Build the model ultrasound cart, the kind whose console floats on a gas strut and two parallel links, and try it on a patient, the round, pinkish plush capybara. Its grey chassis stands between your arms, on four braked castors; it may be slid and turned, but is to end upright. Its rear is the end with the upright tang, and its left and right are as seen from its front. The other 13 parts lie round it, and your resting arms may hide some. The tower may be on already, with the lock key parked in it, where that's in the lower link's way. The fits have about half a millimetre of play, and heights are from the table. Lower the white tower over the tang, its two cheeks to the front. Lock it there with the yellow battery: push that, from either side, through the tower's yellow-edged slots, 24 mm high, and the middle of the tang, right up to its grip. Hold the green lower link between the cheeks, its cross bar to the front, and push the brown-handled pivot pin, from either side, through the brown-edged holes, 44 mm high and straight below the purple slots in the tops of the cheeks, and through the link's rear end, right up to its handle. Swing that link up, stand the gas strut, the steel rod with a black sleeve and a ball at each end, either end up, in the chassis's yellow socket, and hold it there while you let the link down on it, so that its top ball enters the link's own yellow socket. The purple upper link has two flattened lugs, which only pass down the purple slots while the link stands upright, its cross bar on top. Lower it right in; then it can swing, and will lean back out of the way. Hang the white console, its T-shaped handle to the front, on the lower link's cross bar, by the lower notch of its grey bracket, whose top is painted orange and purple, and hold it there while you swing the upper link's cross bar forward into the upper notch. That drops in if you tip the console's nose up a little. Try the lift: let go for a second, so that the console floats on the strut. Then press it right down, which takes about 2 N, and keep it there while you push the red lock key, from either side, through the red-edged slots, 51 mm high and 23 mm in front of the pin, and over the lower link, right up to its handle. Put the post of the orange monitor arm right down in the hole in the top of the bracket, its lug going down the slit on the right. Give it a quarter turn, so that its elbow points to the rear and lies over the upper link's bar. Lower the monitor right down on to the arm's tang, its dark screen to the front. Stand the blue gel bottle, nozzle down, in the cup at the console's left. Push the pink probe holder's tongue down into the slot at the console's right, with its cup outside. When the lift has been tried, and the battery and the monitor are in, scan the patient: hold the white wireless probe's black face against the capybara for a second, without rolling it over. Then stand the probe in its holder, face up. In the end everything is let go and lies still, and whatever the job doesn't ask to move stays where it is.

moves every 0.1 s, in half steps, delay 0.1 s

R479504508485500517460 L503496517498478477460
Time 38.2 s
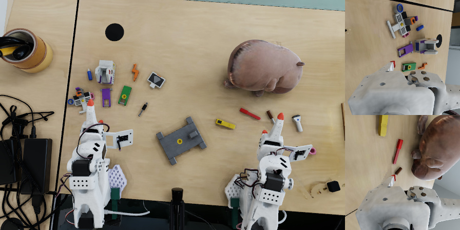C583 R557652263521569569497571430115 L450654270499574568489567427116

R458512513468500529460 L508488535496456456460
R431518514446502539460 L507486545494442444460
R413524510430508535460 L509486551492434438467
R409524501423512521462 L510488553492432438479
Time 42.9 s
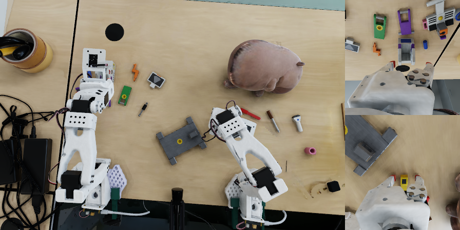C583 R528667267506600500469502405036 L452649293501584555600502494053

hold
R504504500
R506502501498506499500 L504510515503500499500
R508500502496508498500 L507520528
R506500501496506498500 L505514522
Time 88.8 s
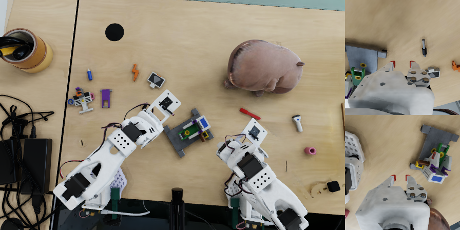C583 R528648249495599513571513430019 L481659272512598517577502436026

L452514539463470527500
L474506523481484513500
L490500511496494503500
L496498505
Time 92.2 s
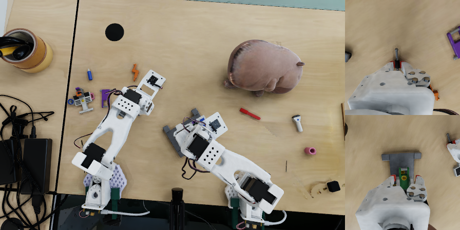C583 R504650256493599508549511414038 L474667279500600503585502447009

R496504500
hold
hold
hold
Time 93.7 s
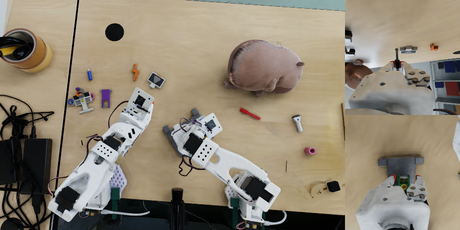C583 R502658257492599508549511414038 L481653283549541577584503445008

R502498505500500500481 L512482499539504470500
R503498504500500500481 L511478501535504472500
R503496504500500500487 L513478500536504471500
R503496504 L513478500533506472500
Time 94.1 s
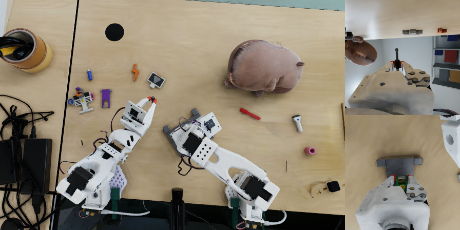C583 R502658257492599509550511414022 L482651282555512582583502444008

R503496504 L509488500516504485500
R503482504 L508488502508502493500
R505466504 L507486503506502492500
R508462506504502502500 L507486503505502494500
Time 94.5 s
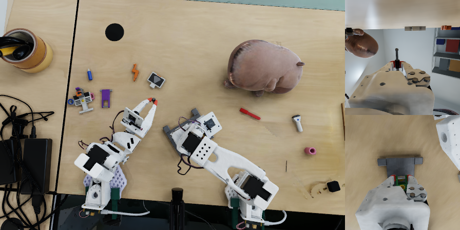C583 R503655257494600507550509414022 L483651282556506582583501444008

R511462510505502504500 L505484503507502494500
R519466511508502506500 L505484503507502494500
R523470511509502509500 L504490502504502495500
R518480509508502506500 L504494500
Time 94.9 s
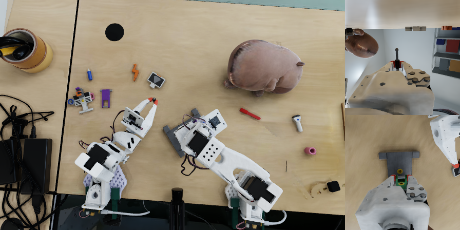C583 R505650258491599511550514415022 L483651282557506582582501443008

R508490506 L502494501
R505494504
R503496504
R503494504
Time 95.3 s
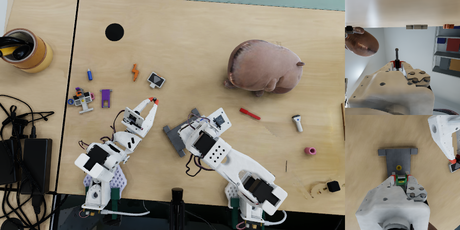C583 R506649259490599512550515415022 L483651282557505582582501443008

R503494504
R504498502
hold
hold
hold
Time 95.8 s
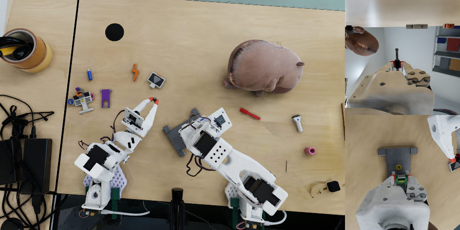C583 R506648259490599512550516415022 L483650282557504582582501443008

hold
hold
L519508474496514505500
L541516446491530509500
L555520431489540510500
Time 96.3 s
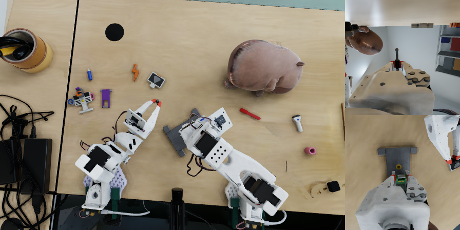C583 R506648259490599512549516415022 L488651278565505575576500434008

L557520427488544512500
L548518436492538512500
L537516449494530508500
L530516461497524505500
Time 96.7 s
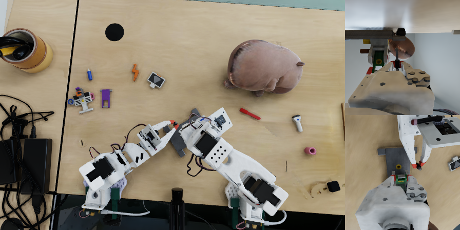C583 R506648259490599512549516415022 L499653265583512555555500416008

L524514467500520500500
L522510482501512498500
L521510492503508499500
L512506499
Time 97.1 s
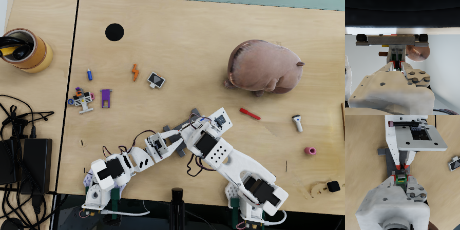C583 R506648259490599512549516415022 L504655261588511546547499411008

L503506499
L499504497
L499504497
L499504497
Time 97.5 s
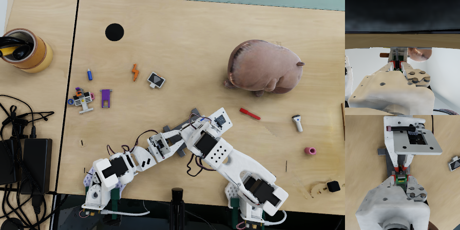C583 R506648259490599512549516415022 L504655261588510546546499411008

L499504497
L498504499
hold
hold
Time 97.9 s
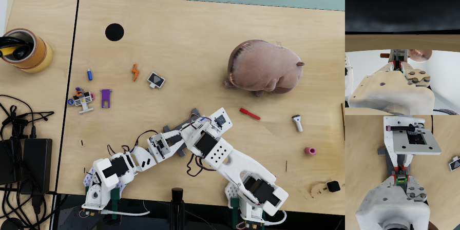C583 R506648259490599512549516415022 L504655261588511546546499411008

L502504505499498502500
L506506512
L506504512
L506506512499496502500
L508506511
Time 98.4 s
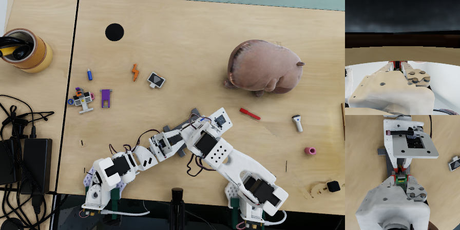C583 R506648259490599512549516414022 L506656261588512545546499411008

L505508509
L504508506502498496500
L500508504
L497506505
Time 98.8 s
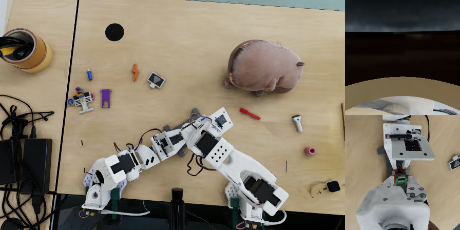C583 R506648259490599513549516414022 L507657262589509546546499411008

L497504505
L498504504
L498504504
L497504505
L499506502
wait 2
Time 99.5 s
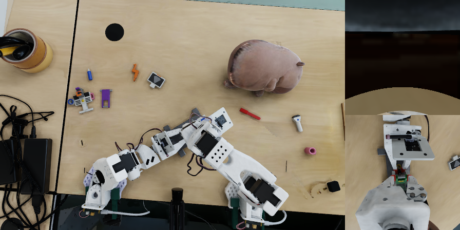C583 R506648259490599513549516414022 L507657262588509546546499411008

hold
R493502497 L497498496
R487506494498498499500 L496496489497502501500
R487508494496498498500 L499492493
